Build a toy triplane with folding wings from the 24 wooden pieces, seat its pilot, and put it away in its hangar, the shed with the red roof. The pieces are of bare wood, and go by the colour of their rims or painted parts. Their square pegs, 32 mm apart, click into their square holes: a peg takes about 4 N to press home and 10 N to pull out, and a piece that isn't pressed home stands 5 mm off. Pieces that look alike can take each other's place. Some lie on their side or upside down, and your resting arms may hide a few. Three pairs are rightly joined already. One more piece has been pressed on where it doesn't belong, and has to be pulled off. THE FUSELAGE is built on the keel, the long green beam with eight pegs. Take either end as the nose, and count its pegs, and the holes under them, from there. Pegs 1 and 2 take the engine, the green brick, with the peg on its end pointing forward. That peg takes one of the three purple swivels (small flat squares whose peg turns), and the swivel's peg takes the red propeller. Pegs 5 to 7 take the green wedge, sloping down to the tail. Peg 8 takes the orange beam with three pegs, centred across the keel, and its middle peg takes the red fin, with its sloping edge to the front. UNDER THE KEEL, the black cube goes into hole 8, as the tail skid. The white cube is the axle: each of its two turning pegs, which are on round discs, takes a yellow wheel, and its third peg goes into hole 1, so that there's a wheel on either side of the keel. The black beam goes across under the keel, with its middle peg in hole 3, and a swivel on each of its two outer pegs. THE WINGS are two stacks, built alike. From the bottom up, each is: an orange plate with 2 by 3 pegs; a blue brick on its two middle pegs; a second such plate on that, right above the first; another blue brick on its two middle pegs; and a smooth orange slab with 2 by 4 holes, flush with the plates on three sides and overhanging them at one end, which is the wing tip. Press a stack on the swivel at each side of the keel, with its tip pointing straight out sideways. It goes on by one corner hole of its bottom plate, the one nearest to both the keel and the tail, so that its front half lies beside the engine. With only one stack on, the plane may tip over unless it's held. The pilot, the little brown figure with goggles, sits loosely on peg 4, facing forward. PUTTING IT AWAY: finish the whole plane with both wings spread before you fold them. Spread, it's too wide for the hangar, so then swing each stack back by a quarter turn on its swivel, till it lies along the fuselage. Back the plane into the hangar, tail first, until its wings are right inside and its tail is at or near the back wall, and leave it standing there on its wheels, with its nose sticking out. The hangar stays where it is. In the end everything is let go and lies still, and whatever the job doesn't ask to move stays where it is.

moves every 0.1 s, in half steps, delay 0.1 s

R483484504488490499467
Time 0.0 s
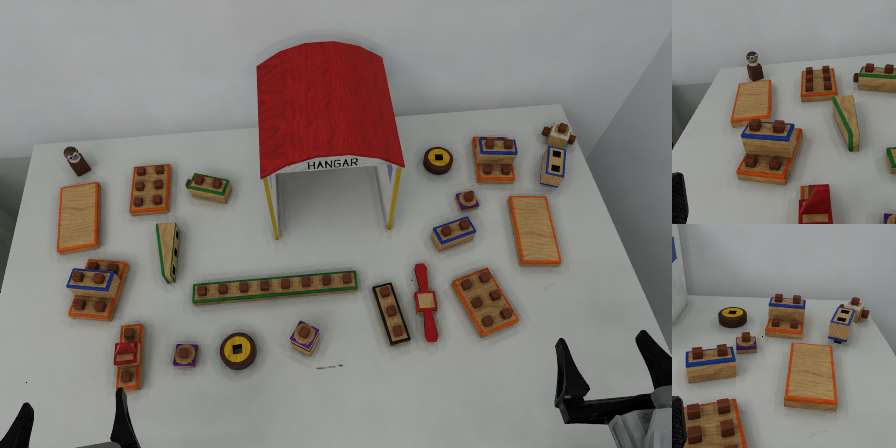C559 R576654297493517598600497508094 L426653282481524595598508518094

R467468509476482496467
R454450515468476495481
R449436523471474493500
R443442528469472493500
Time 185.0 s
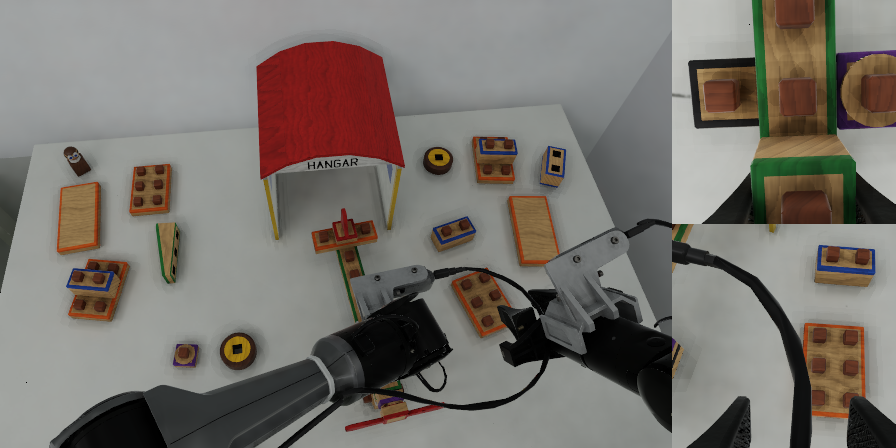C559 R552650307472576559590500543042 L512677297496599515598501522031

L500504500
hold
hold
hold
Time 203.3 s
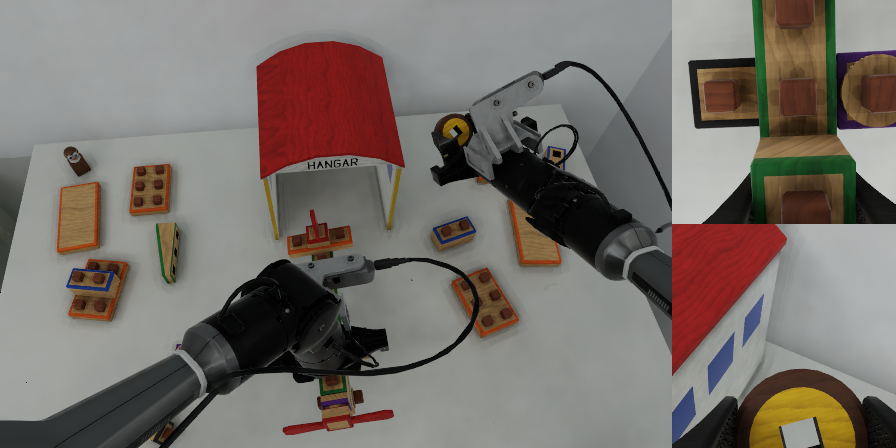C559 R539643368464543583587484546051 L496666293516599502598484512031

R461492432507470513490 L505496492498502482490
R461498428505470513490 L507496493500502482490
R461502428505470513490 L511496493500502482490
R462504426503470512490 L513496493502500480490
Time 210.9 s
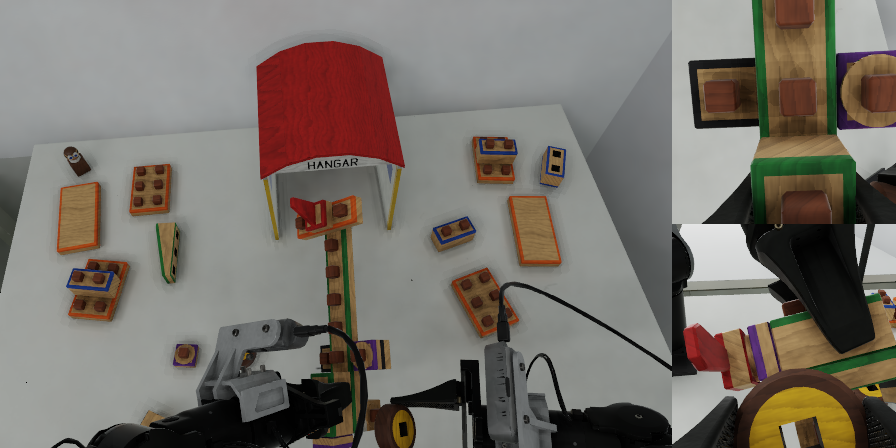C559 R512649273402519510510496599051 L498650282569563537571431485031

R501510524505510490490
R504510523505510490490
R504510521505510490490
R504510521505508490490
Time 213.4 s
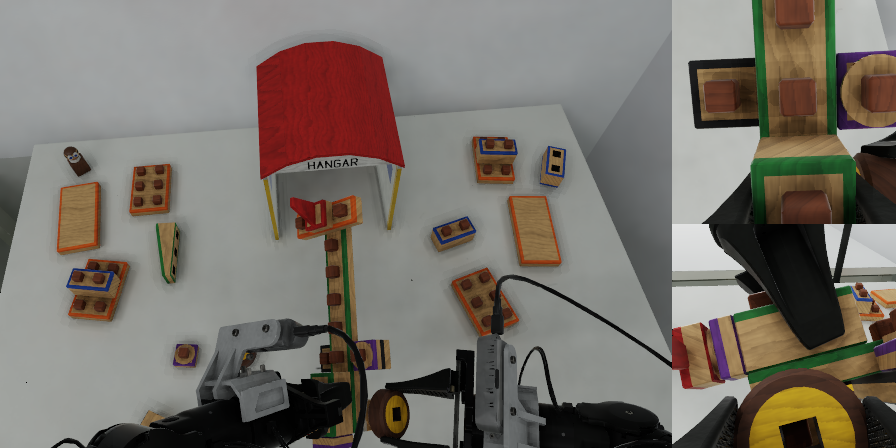C559 R511650277404521516515492599051 L498650282569563537571431485031

hold
hold
hold
hold
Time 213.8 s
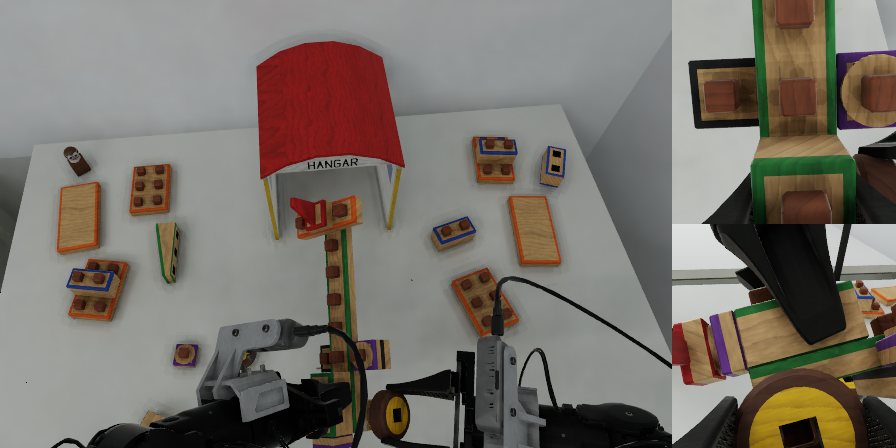C559 R511651277404521516515493599051 L498650282569563537571431485031

R500500500500498500490
R498502500
R496502500
R496504502
R496502502
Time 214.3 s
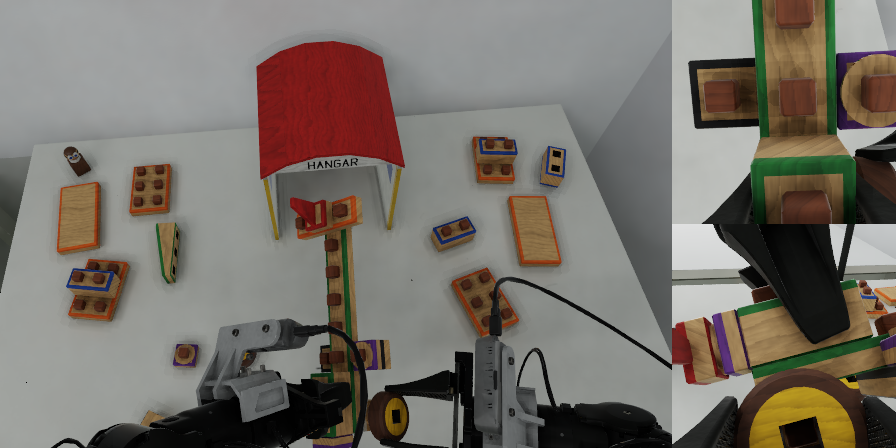C559 R511651277404521515514493599051 L498650282569563536571431485031

R496504502
R496504502
R498504502
hold
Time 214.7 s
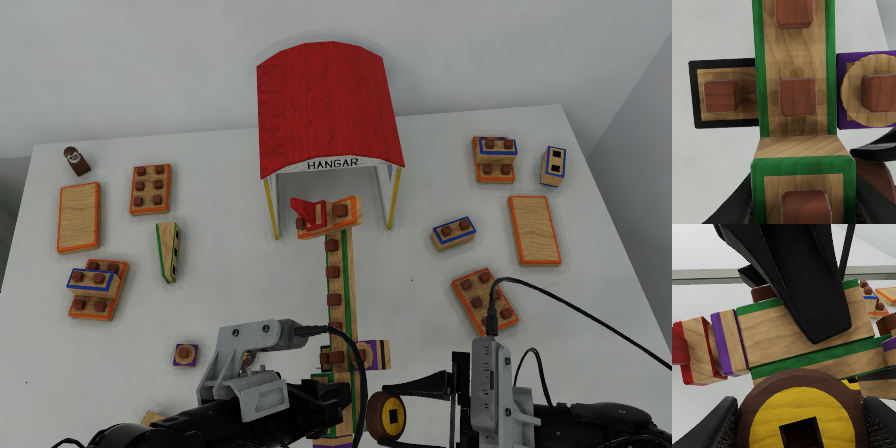C559 R510651277404521515514493599051 L498650282569563536571431485031

hold
hold
R498502502
hold
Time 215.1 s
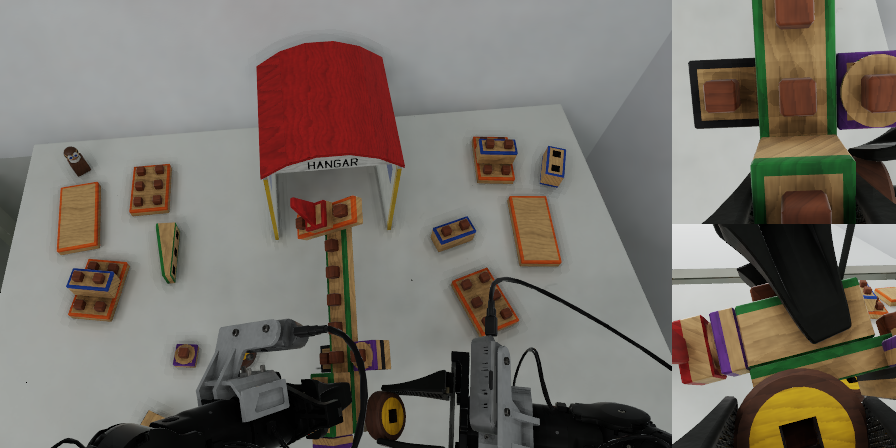C559 R510652277404521515514493599051 L498650282569563536571431485031

R496508502
R496512502
R494516499
R496518498
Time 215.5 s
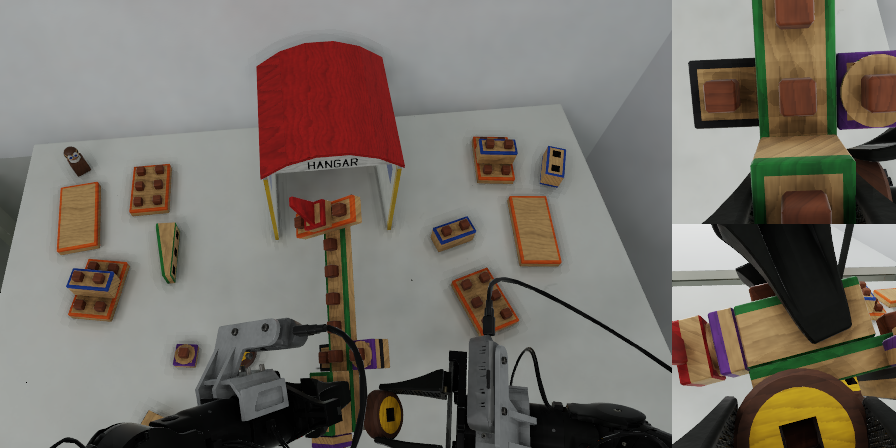C559 R509652277403520516515493599051 L497650282568563537571432485031

R494520497
R494522497 L502496498
R494522497 L502496498
R496522496498500498490 L504494500
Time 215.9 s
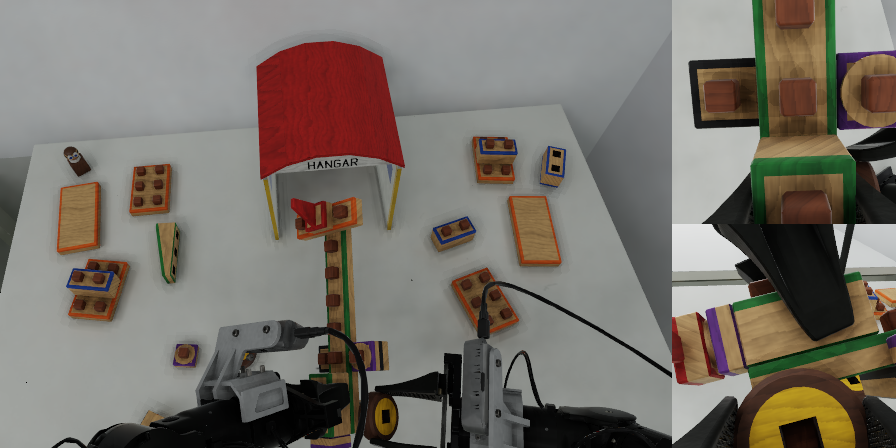C559 R508654277403520516515493599051 L497651282568564536572433484031

R496524496 L504492500
R498522496 L504492500
R497522494 L504490500
R497526492 L506488499
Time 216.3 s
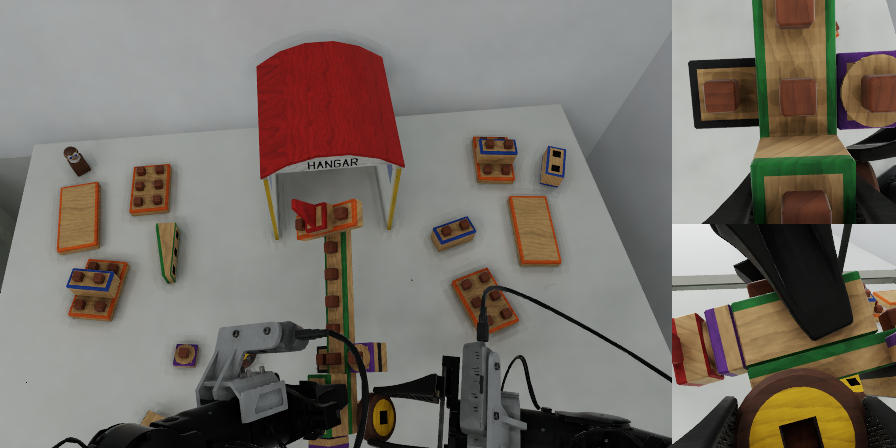C559 R508655277403518517516494599051 L496652282567565536573434484031

R497524492 L506488499
R500500500500500500490 L508486501499498494490
R500500500 L508484501499498494490
R500506500 L510482501499498492490
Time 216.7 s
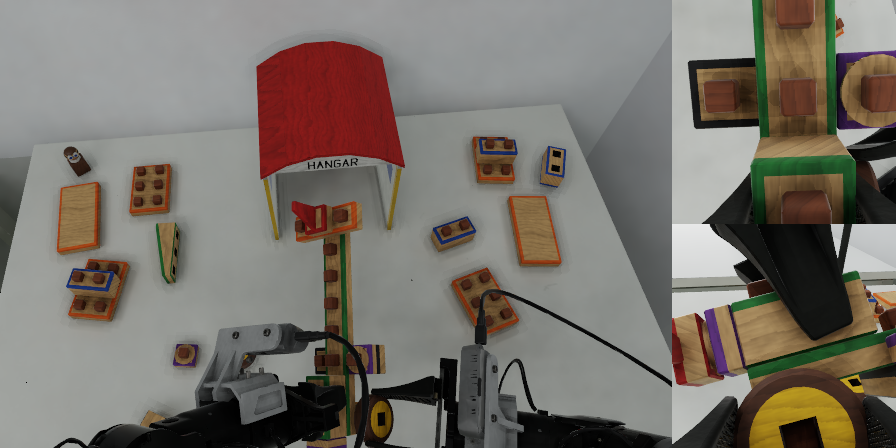C559 R507656277403517517516494598051 L496653282567565536574434483031

R500506498 L510482501499498492490
R502498500 L510482501499498494490
R506490505501498494490 L510482501499498494490
R507484507503498492490 L510482499499498492490
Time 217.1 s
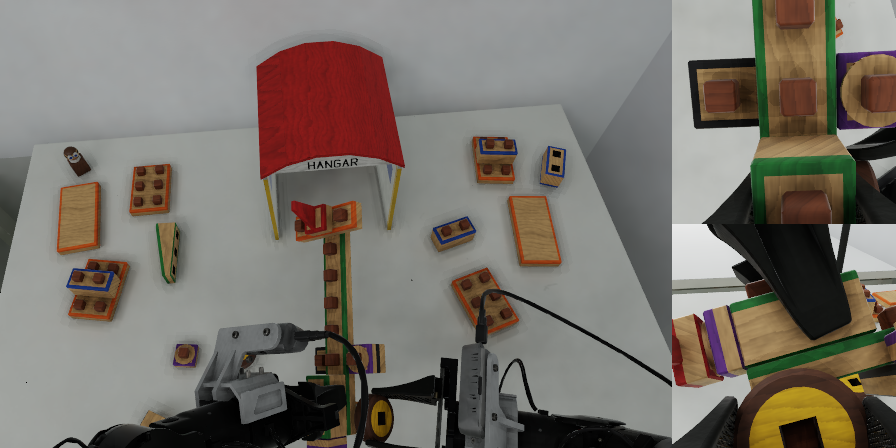C559 R508655277403517517517495598051 L496652282567565536573434484031

R507482509505498490490 L506486499
R505488507505498492490 L504492498
R501492506505498494490 L502494498
R499494506
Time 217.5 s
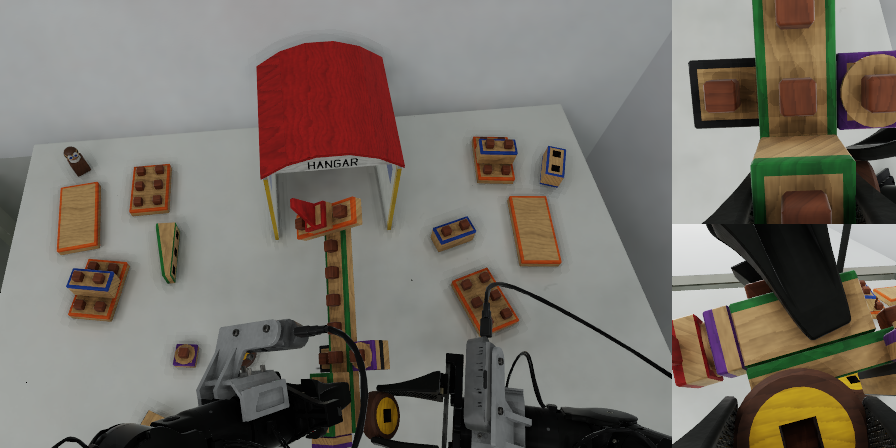C559 R509654277403519516516495599051 L497651282568563536572432485031

R499496508
R499496508
R499496508
R499496508
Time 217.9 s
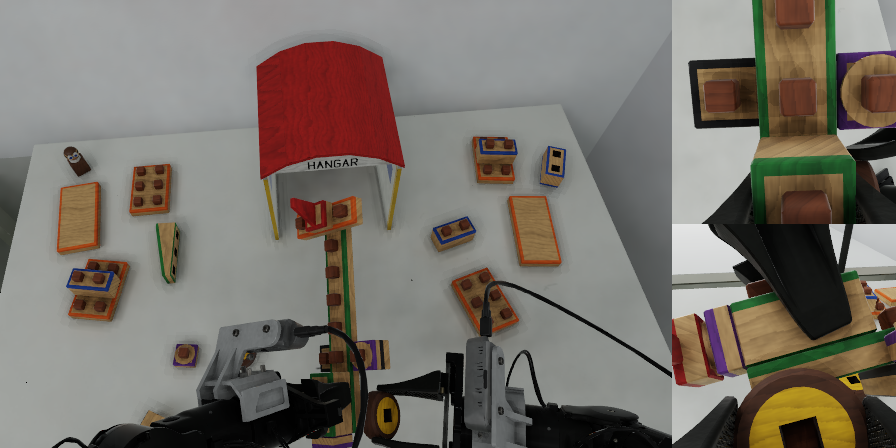C559 R509653277403519516515495599051 L497651282568563537571432485031

R499496506
R499496506
R499498506
R499498506
R499498508
R497494506 L498506502500500502490
R498492504504500500490 L494510501500500504490
R498490504 L494510501
R498490504 L494512501
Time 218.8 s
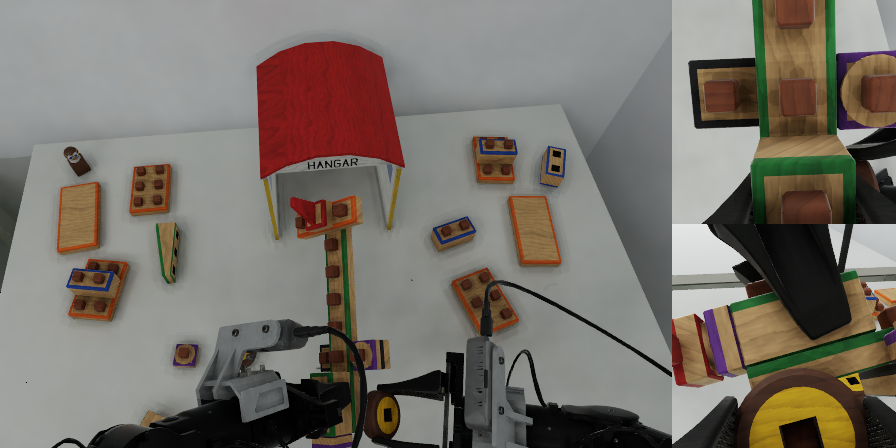C559 R509653277403519516515495599051 L497650282568563537571432484031

R498490504 L494512501
R497492506 L494512501
R497492506 L494512501
R497492506 L494512501
R498492504 L494512501
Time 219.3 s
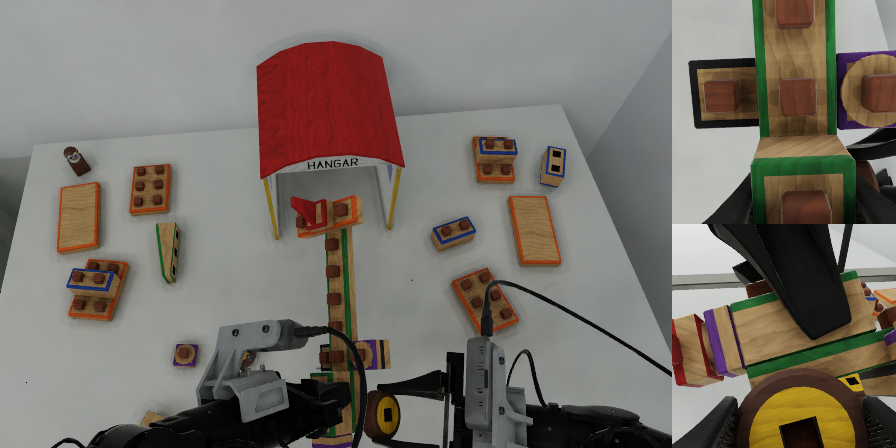C559 R509653277403519516515494599051 L497650282569563537571432484031

R498492504 L494512501
R498492504 L494510501
R498492502 L494510499
R500494502 L496510500
R500494500 L496510498
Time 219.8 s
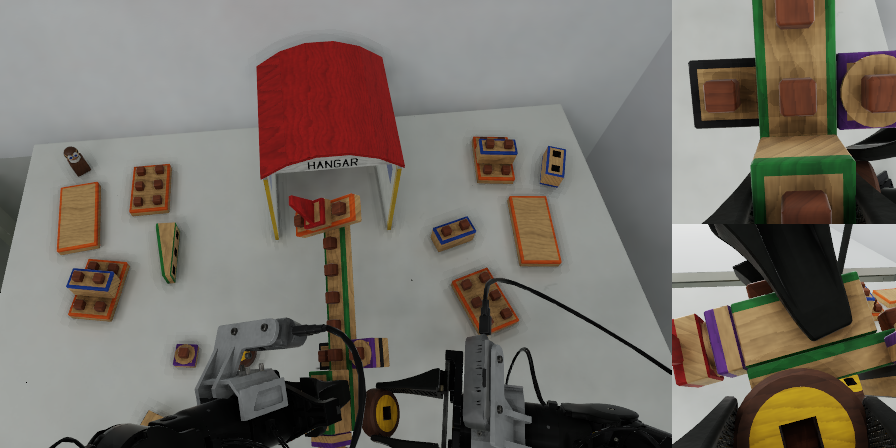C559 R509653278403520516515493599051 L497650282568563537571432484031

R500494500 L496508498
R500496500 L496508498
R500496500 L498508498
L498508498
L498508498
L498508500
L498506500
L498506498
L498506500
L498506500
L498506500
L498504500
L498504498
L498504498
L498504498
R500498500500500502514 L478504522500490502490
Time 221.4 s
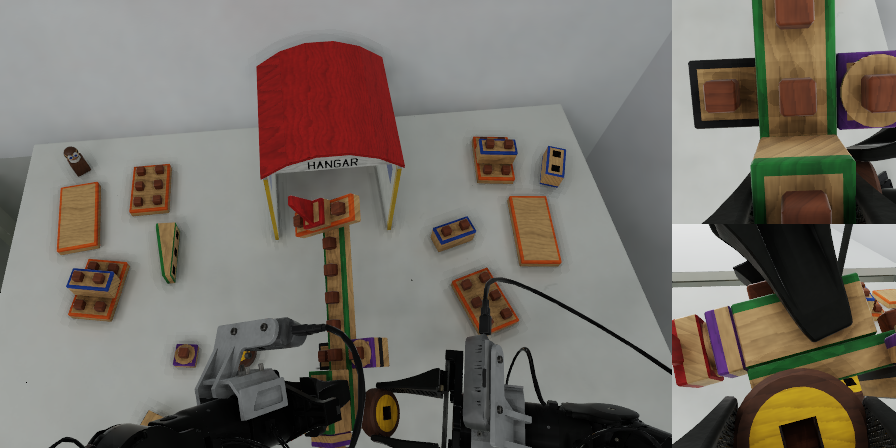C559 R509653278403520516515493599051 L497650282568563537571431485031

R500498500500500502512 L459502546500478502490
R500498500500500502510 L445502561500470502490
R500506500 L445488569502466496490
R500508500 L442480570505464494490
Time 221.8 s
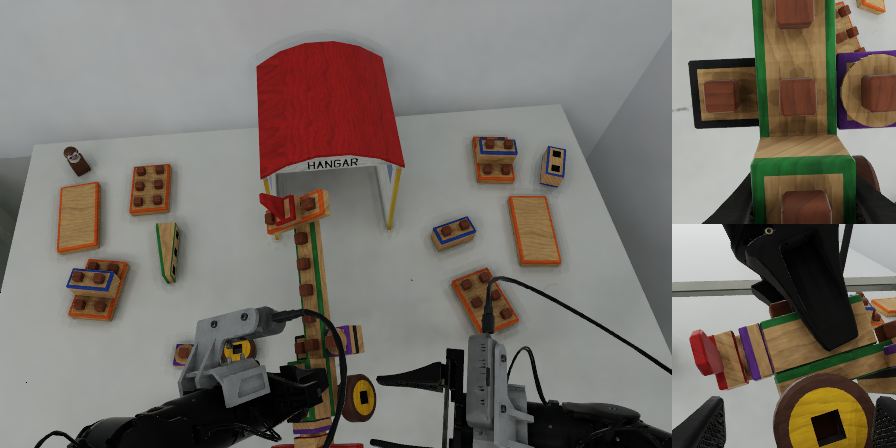C559 R509651278403517516515493599062 L490654288562566542575434493031

R500508500 L443480566505466494490
R501504510501502494500 L439480562505464494490
R502500520503504492500 L435480562505464494490
R503498526503506492500 L433480559505464494490
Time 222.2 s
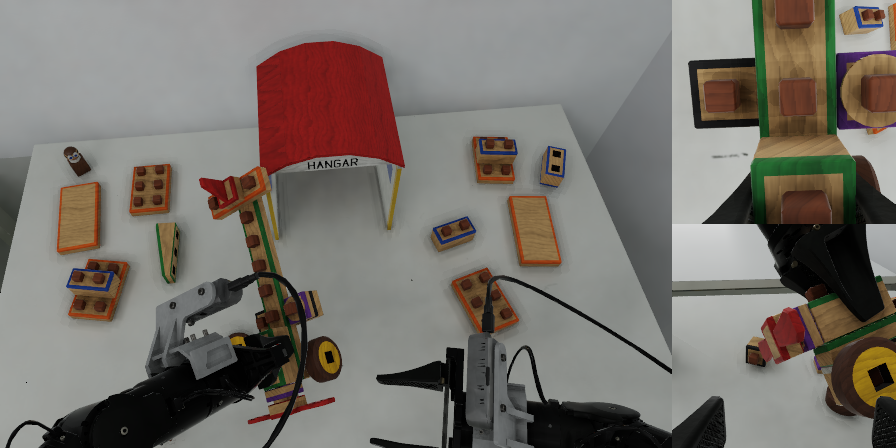C559 R509651279403518517516492598062 L480654297553567553576435507031

R490502539499508490500 L430478557507464495490
R478506552497510488500 L426478553506464497490
R472510559495512487500 L427478549506464497490
R461520564492514485500 L423478544506464497490
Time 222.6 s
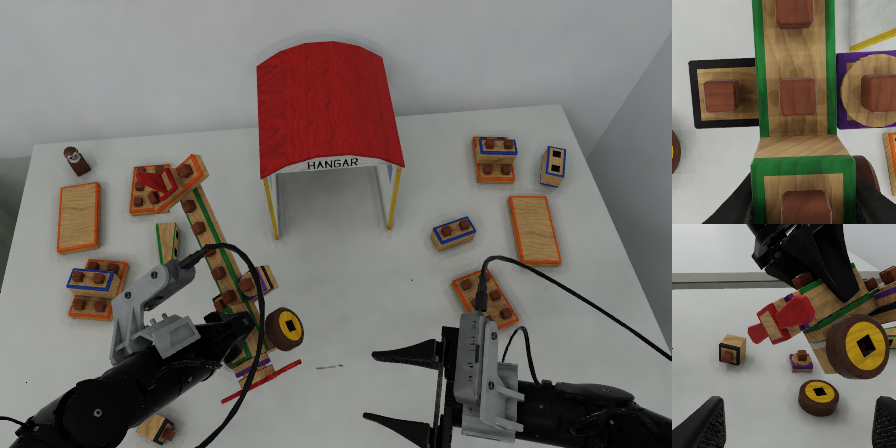C559 R507650286405521521519490598062 L468655304542567561574435521031

R453526567492514483500 L419478542506464497490
R449528567492514483500 L419476540506464497490
R447534561492514483500 L418476536506464497490
R442540554492512481500 L416476531508464497490
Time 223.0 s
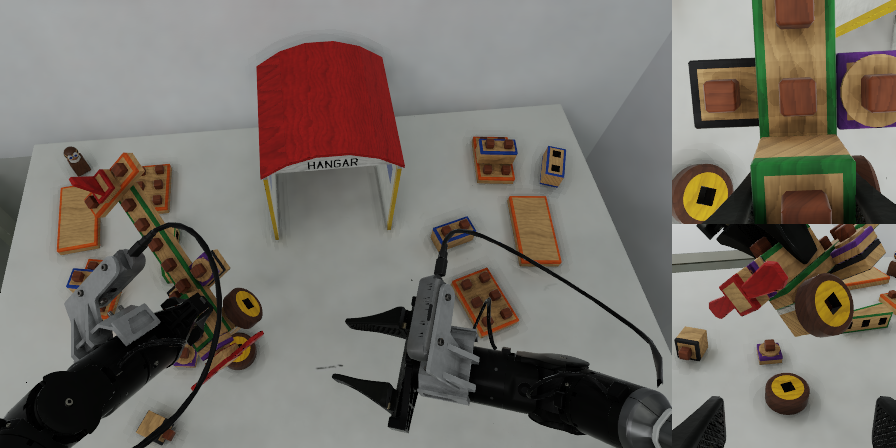C559 R499653296408529527526493596062 L454655308529568567569436534031

R443540548494512481500 L416476529508464497490
R441544540494510481500 L415476523508464499490
R438546534492508481500 L412476519508464499490
R439544528492508481500 L412476517508464499490
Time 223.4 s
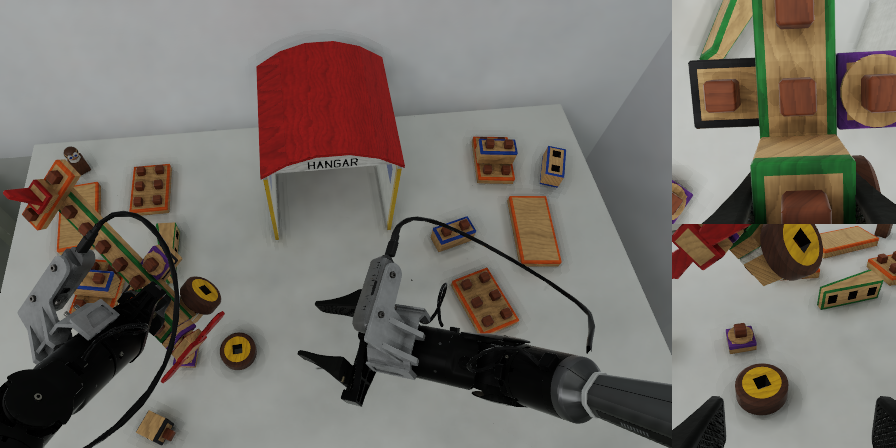C559 R489661305414540531532496595062 L441656311517568571562437546031

R440548518492506481500 L410476513508464499490
R441548510494504481500 L411476509508464499490
R445544504494504481500 L417474505508466501490
R462526500497502486500 L441474508508476501490
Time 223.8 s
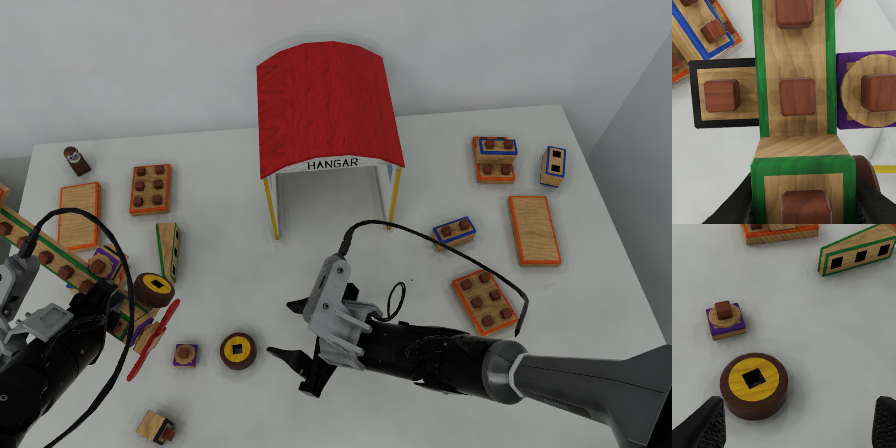C559 R479672308420551532536499593062 L427656311503569573553437557031

R468518495499500490500 L467474511510484499490
R473512491501498492500 L482474514510492499490
R473510491501496492500 L488474515510494499490
R477504490501496492500 L491474513508494501490
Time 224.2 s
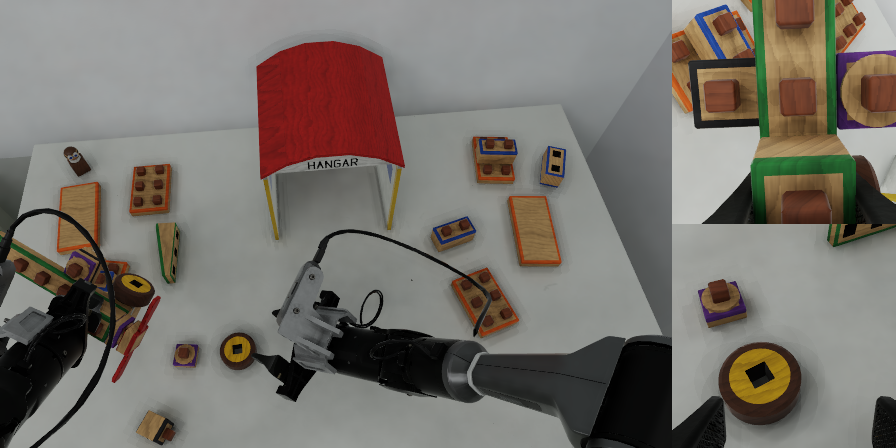C559 R474679308425558532539500592062 L422656310498568573550437560031

R481498490503496494500 L493476513508494499490
R483494492502496496500 L493476513508494499490
R485492492502496496500 L495474514508496501490
R485490492502496496500 L495478512508498501490
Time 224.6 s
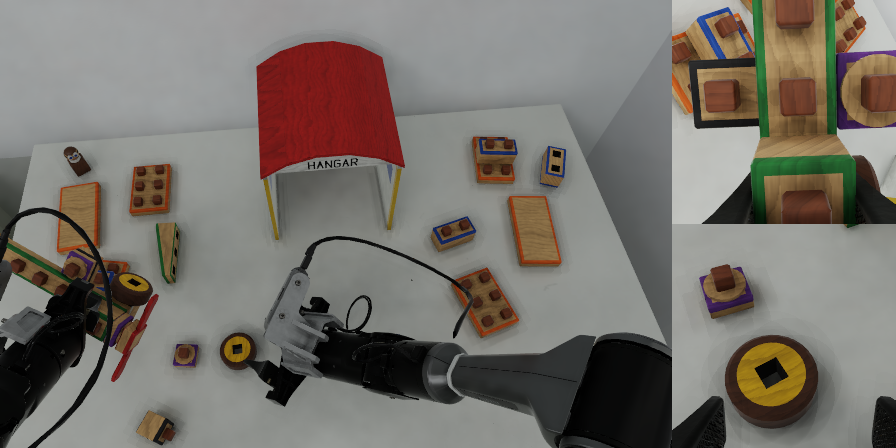C559 R471683307427561530539501592062 L422655310498568573548437561031

R485488492 L495484510506498501490
R487488493504496496500 L498492504
R490482495 L498494502
R494478495506496499500
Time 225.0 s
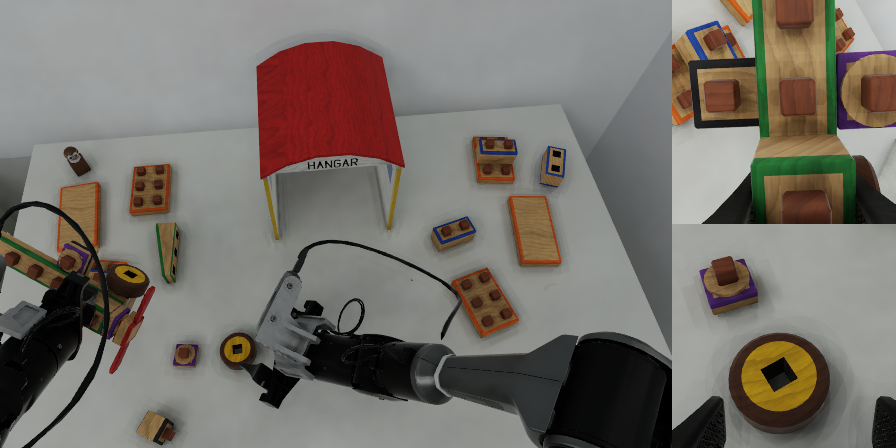C559 R470685307429563530539501592062 L421653312497566575548435559031

R496474496506496501500
R496474496506494501500
R497474494506494501500
R497474494506494501500
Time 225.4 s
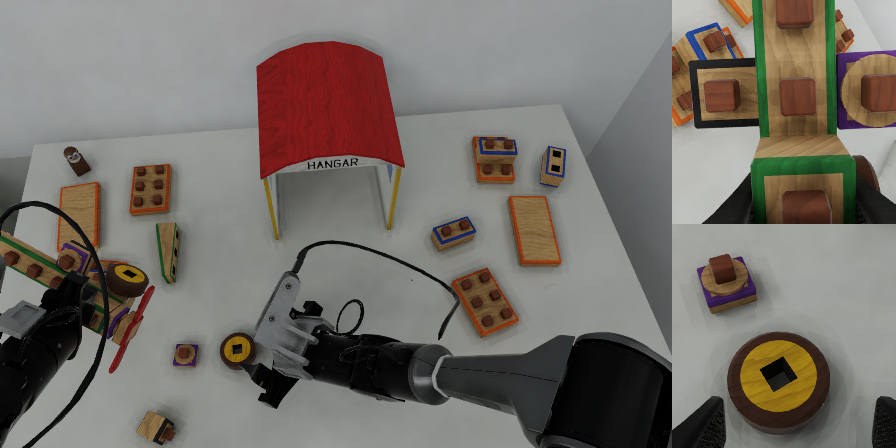C559 R470686307429564530540501592062 L421653312497566575548435559031

R496474496506496501500
R496476498
R496482500
R498492500
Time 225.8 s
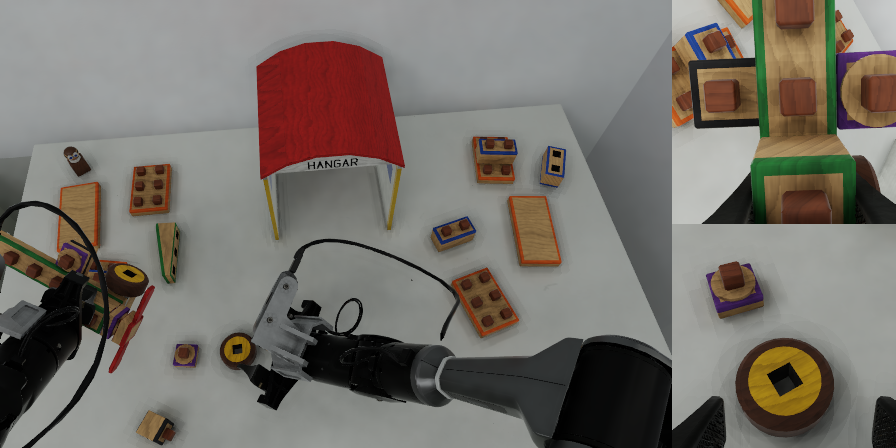C559 R469683306429563530538499592062 L421653312497566575548435559031

hold
hold
hold
hold
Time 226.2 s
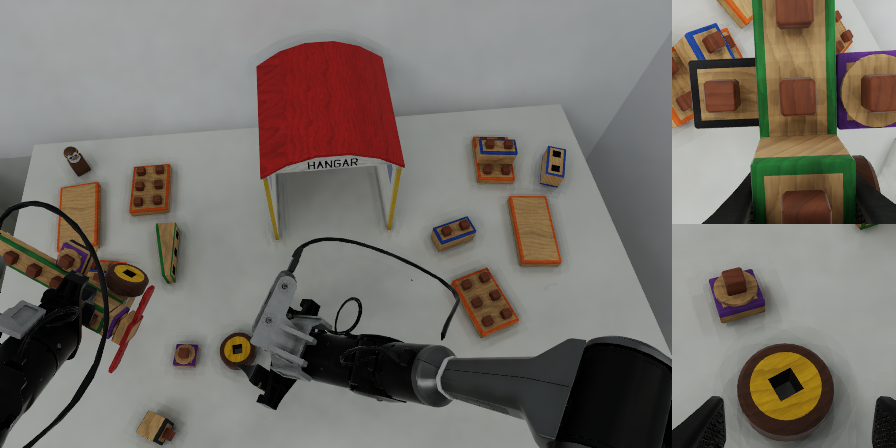C559 R469683306428563530538498593062 L421653312497566575548435559031

R498506496498500500519
R497512492496498500519
R484522498496500502510
R475530505
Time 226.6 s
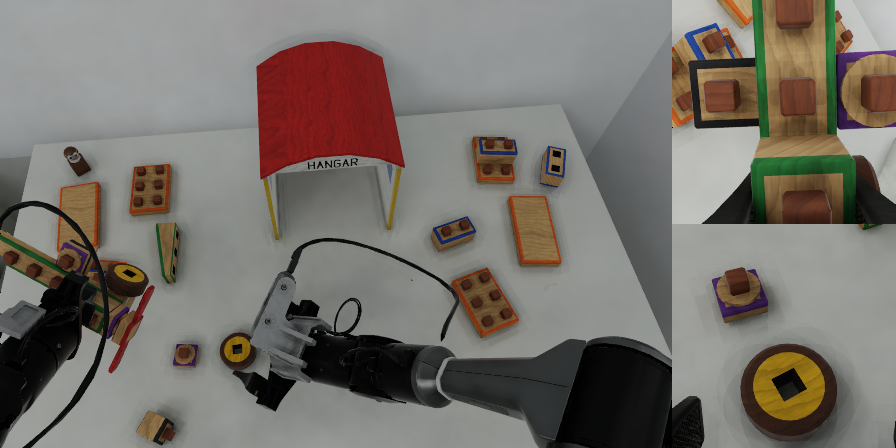C559 R469683306428563530537499593080 L421653312497566575548435559031

R475530507
R477528508
R477524508
R477520508
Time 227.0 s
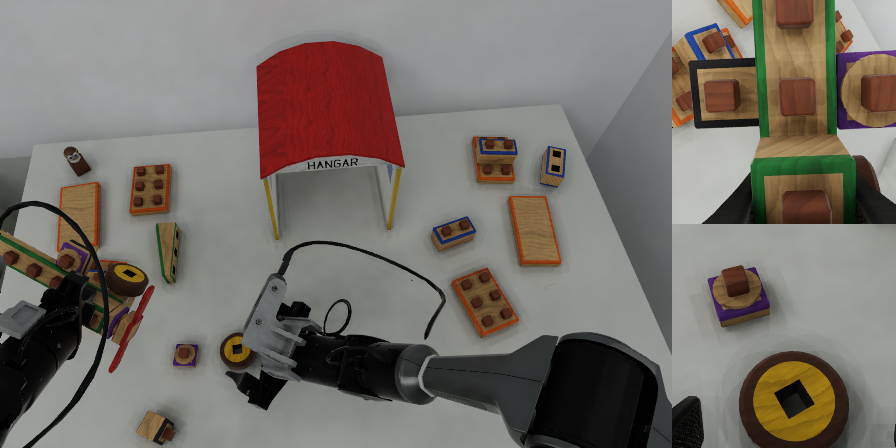C559 R465687307429564529537499593080 L421653312497566575548435559031

R481518506
R483516506
R487512505
R487512505
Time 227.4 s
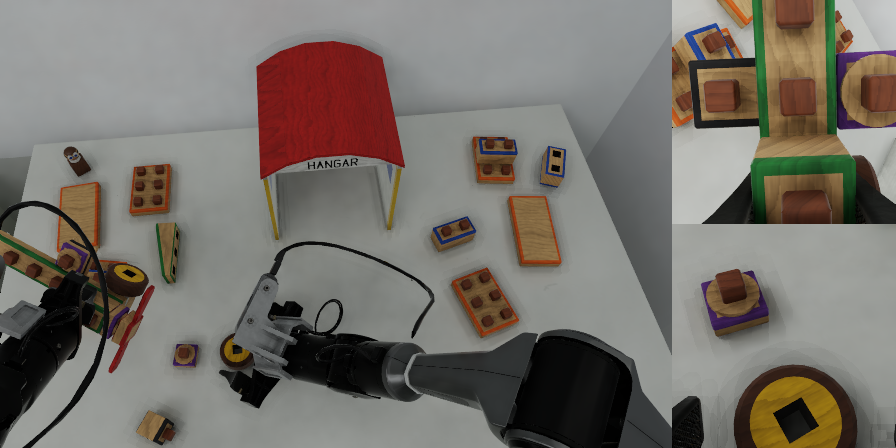C559 R463689308429564529537499593080 L421653312497566575548435559031

R485514505
R485514505
R490512501
R494508501
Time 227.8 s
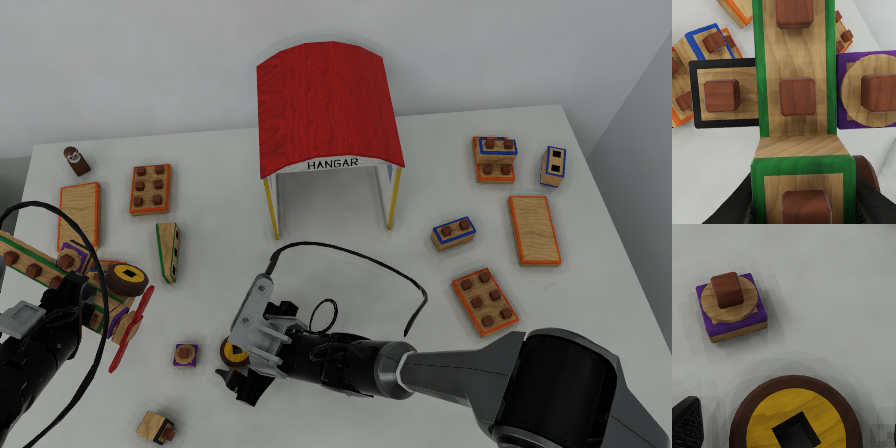C559 R461691309429564529537500593080 L421653312497566575548435559031

R496504500
R496502500
R496502502
R496504500
R498502500
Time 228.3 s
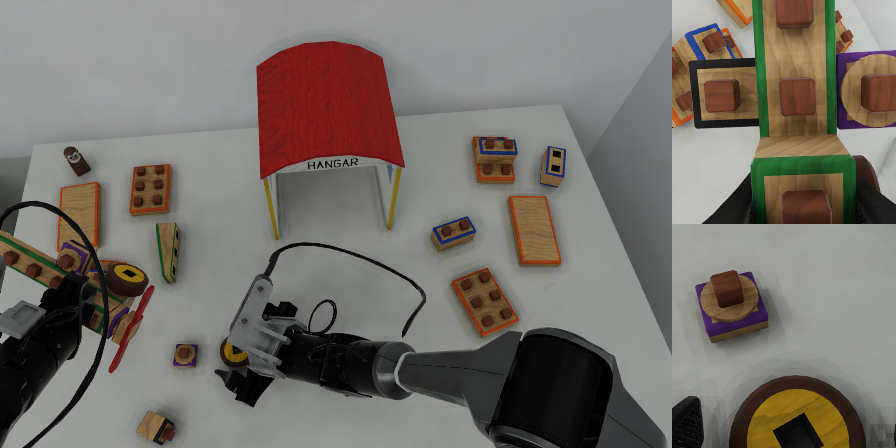C559 R461691309429564529537500593080 L421653312497566575548435559031

R498502500
hold
R500502500500500500460
R500500500500500500460
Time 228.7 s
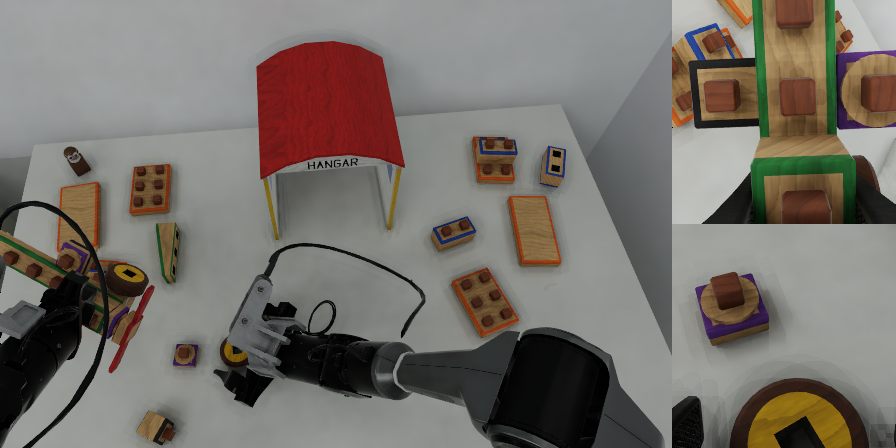C559 R460691309428563529537500593074 L421653312497566575548435559031

R500500500500500500460
R500500500500500500460
R500500500500500500460
R500500500500500500460
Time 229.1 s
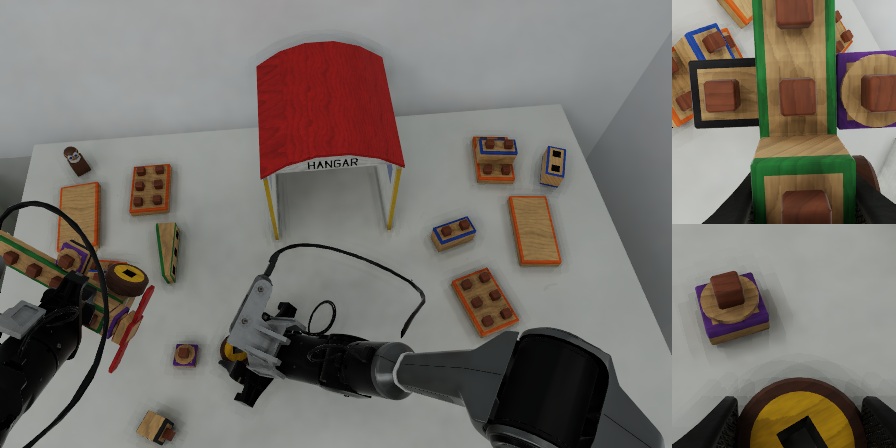C559 R460691309428563529537500593051 L421653312497566575548435559031

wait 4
R502470500502498500490 L525480513502500484490
R504442498504496500490 L550462525505500468490
R514422497514490499490 L569454529502502458490
R523410496522486498490 L576458526499502454490
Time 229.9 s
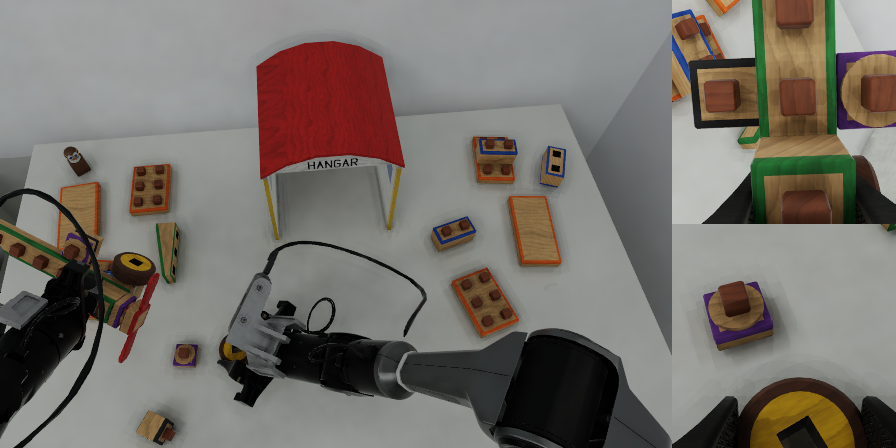C559 R460687308427563528536499593051 L426649314502564577541429558031

R537416496531480495490 L578466520493502451490
R549428495535480492490 L579474516489502451490
R557436494539478490490 L579482510483500452490
R559440494541478490490 L580484506481500452490
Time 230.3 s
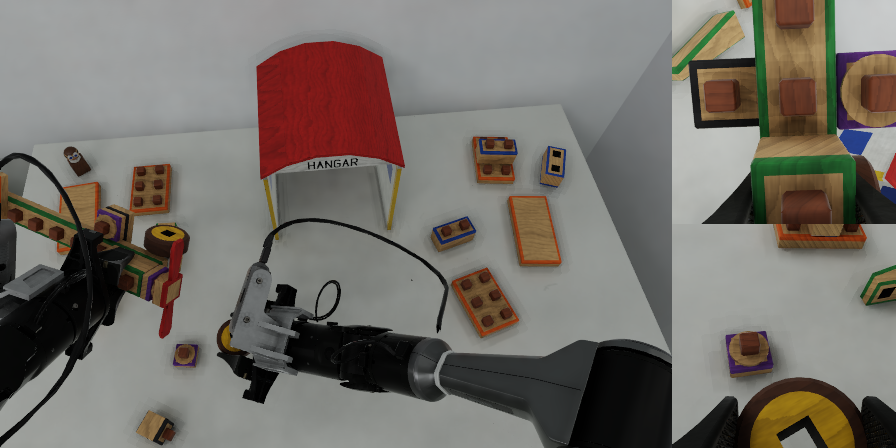C559 R464672307423557529525484596051 L438641318519562576523422558031

R559442492541478490490 L578488500477500453490
R557446490541478490490 L579492498473500455490
R556448486541478490490 L577496492470500457490
R556450484541480490490 L578498488466498458490
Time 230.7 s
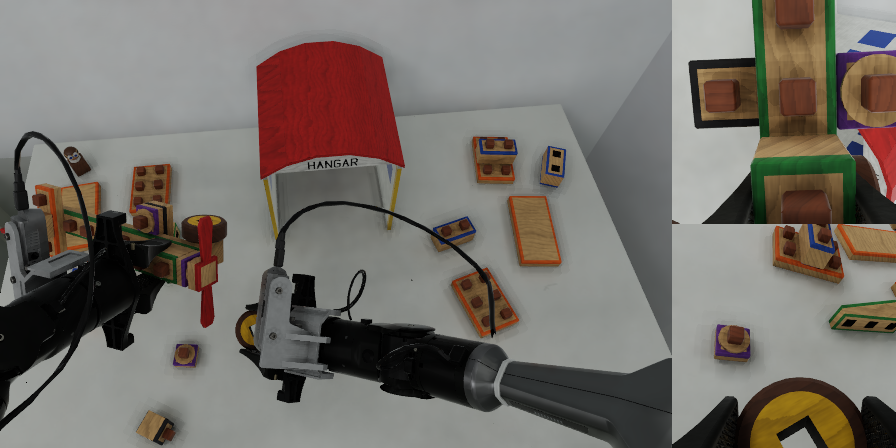C559 R472661305421553531511461592051 L450637318534564569504426567031

R556456484543480490490 L574502482464498460490
R558462484541480490490 L573504477462498460490
R558470482541482490490 L561506478465498468490
R556474480541482488490 L550508479470498475490
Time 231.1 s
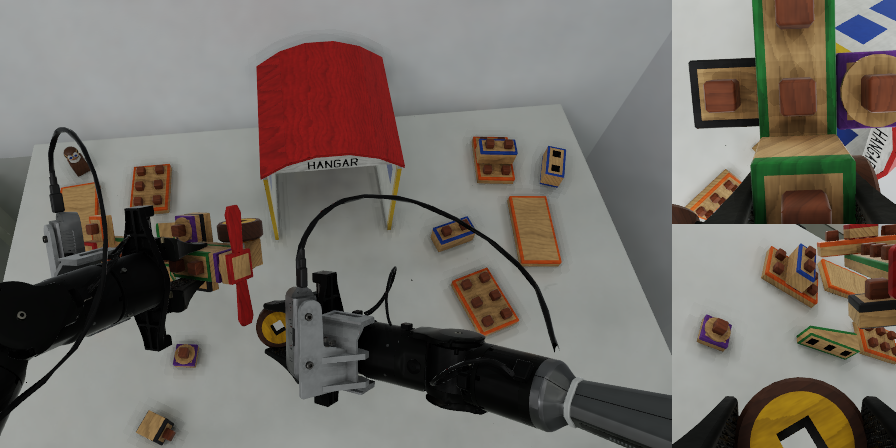C559 R480651302418547533498440580051 L461636316546567558490439578031

R556478480541484488490 L542508480472498479490
R556482480539484488490 L540510482474498479490
R556488480539484488490 L538510480472498481490
R555494478540486486490 L539510478472498481490
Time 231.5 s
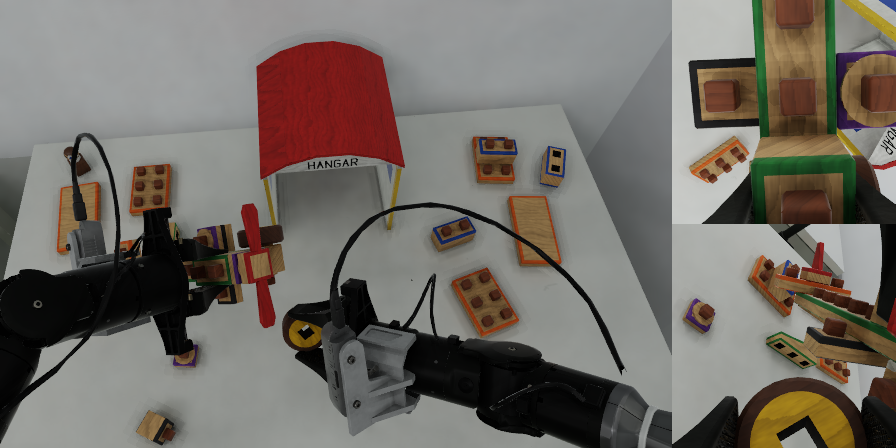C559 R489643298415541535488422562051 L467636314551569551484449585031

R555500478540486486490 L539510476472498481490
R554504480540488484490 L539512476472498483490
R552508479540488484490 L539512474470498483490
R550512479540490484490 L537512472470496483490
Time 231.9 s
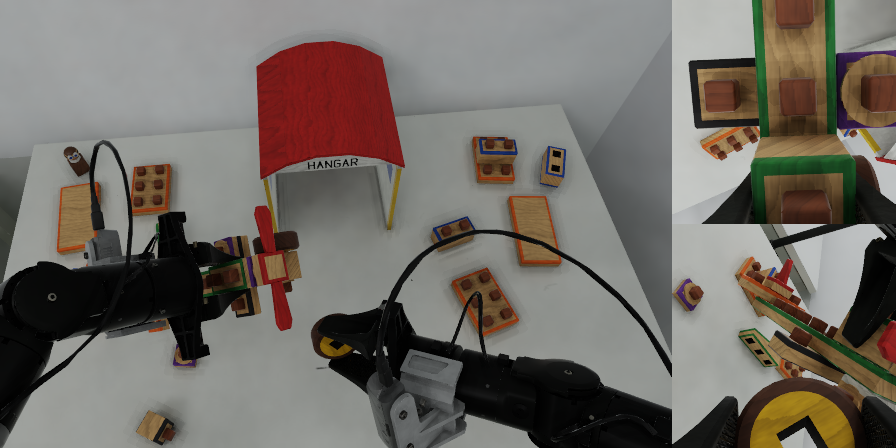C559 R497638293413535536480410538051 L472636312555571544480460589031

R550518479538490484490 L535514470467496485490
R548522481538492482490 L535514470467496485490
R542526486534494481490 L538516464463496486490
R533530493526496483490 L540518460461496486490
